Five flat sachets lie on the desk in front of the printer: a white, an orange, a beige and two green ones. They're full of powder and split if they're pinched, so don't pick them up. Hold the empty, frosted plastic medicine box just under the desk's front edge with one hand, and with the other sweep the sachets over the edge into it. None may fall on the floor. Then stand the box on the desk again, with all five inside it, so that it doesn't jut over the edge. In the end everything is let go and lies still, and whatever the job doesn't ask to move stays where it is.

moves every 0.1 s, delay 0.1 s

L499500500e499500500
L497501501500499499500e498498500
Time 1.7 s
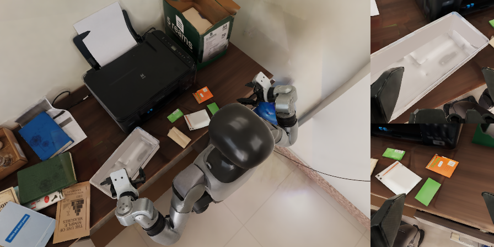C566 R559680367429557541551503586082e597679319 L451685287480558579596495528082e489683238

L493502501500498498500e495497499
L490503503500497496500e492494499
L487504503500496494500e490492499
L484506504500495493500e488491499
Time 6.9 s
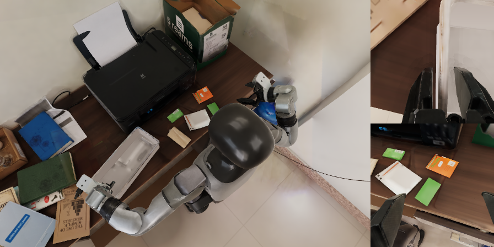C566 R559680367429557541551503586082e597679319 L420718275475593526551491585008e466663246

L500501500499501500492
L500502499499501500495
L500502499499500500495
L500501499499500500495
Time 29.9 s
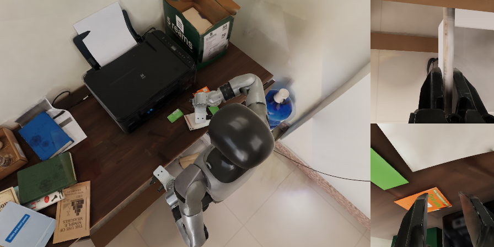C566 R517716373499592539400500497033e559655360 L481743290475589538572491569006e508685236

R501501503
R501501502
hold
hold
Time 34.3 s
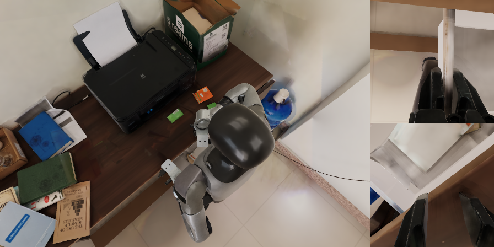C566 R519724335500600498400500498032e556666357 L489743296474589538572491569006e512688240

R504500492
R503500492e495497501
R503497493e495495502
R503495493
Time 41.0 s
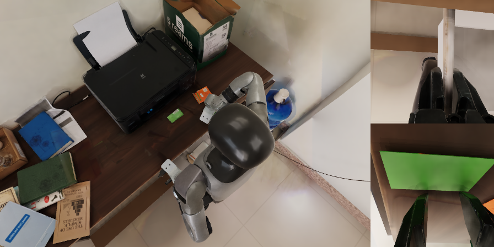C566 R538723374521591536416498554032e558654360 L489743296474589538572491569006e512688240

R492502480496499500500
R492502480495499501500
R492502480493499502500
R491502480491499504500
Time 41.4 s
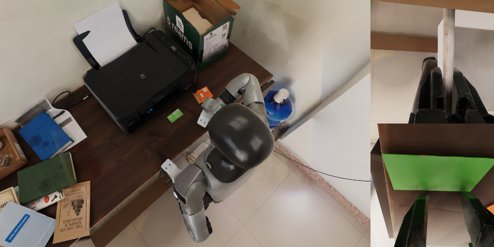C566 R535724368520592534416498554032e556655360 L489743296474589538572491569006e512688240

R491502481491499504500
R490501481491499504500
R489501480490498505500
R490501480490498505500
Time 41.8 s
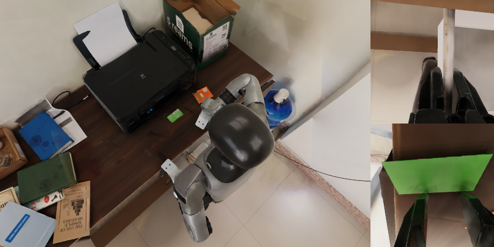C566 R532724364516595527416499555032e556656360 L489743296474589538572491569006e512688240

R490501479491498505500
R489501479491498505500
R490501480491498505500
R489501480491498505500
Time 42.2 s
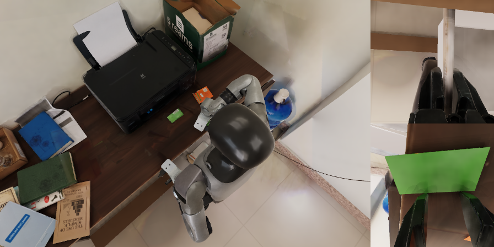C566 R529724359511598518416499555032e557657360 L489743296474589538572491569006e512688240

R489501479491498505500
R489500479491498505500
R489500478490498505500
R488500478490498505500
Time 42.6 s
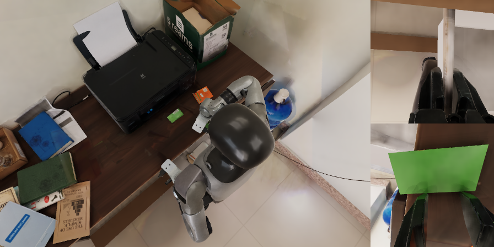C566 R526724354506599510416500555032e558658360 L489743296474589538572491569006e512688240

R489500480491498505500
R489500481493498504500
R489500481495499503500
R489500481496499503500
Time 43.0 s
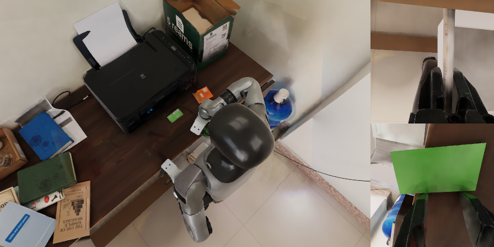C566 R522724348501600501416500554032e557660359 L489743296474589538572491569006e512688240

R491500481497499502500
R491500480497499501500
R491500480
R492500481
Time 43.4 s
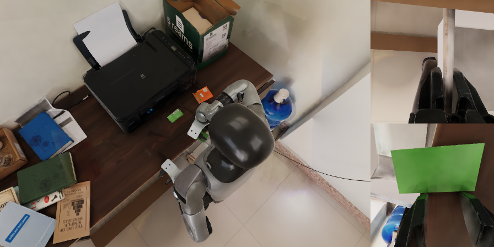C566 R519724343500600500416500554032e554662358 L489743296474589538572491569006e512688240

R492500482
R491500482
R491500482
R492500483
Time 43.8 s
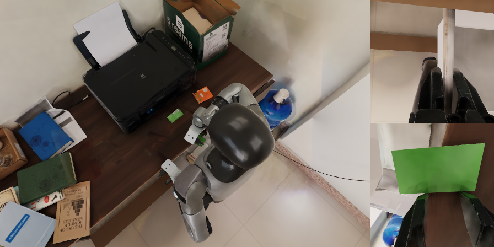C566 R516724337500600499416500554032e548665356 L489743296474589538572491569006e512688240

R492500484
R495500483
R498500484
R501500484
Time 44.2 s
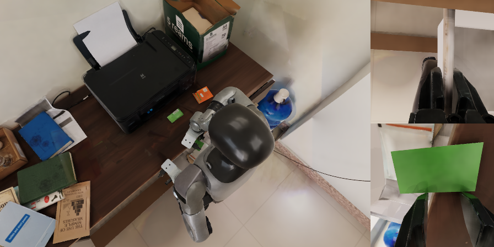C566 R513724333499600500416499555032e543668354 L489743296474589538572491569006e512688240

R502499483
R502499484
R501499485
R501500489
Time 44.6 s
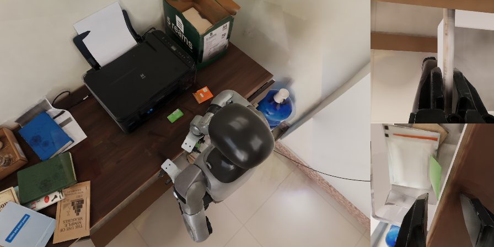C566 R514724329499600500416500555032e541669352 L489743296474589538572491569006e512688240

R502494489
R502488490e485478503
R504489490
R504489490497500498500
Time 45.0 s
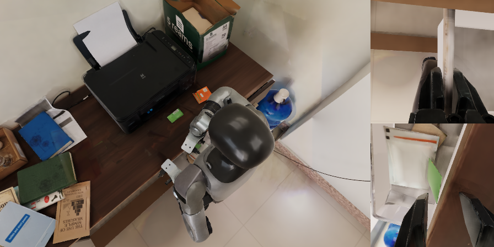C566 R514721328499600501416499554032e537664353 L489743296474589538572491569006e512688240

R501487493
R500485496
R501490496
R501495497
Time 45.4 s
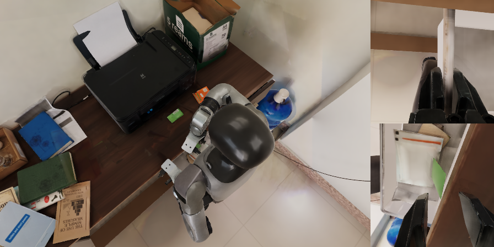C566 R514718327500600500416500554032e536661353 L489743296474589538572491569006e512688240

R500498498
R499498498
R499499498
R499499498
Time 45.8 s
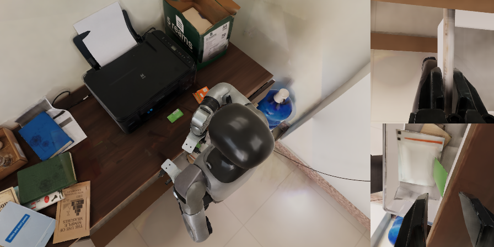C566 R514717327500600499416501554032e536660353 L489743296474589538572491569006e512688240

R499499498
hold
hold
hold
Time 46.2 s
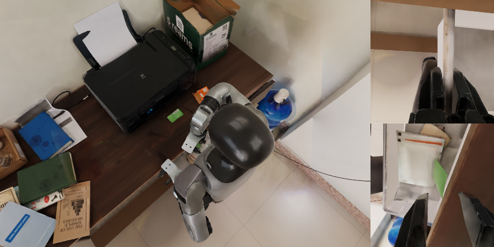C566 R514717326500600499416501554032e536660354 L489743296474589538572491569006e512688240

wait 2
R498500500e500499500
R493501500499501503500e500499500
R486502501499502505500e500498501
R478503504499504508500e500498501
R470504506499504511500e499497500
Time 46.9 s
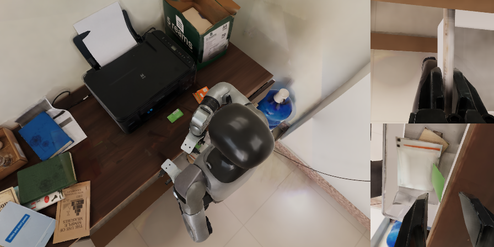C566 R512717325497600497416499554032e535659354 L489743296474589538572491569006e512688240

R464504508499504513500e499497500
R458502511500503516500e499497500
R454500515501501517500e499497500
R451498517502498519500e498496500
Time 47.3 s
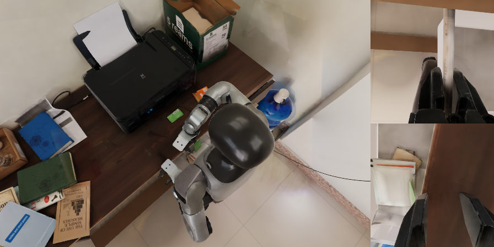C566 R498718327479598495420486558032e535658354 L489743296474589538572491569006e512688240

R450495521505495520500e498495500
R451493523507491520500e498495500
R454491524509487518500e498495500
R459490524512483516500e499495500
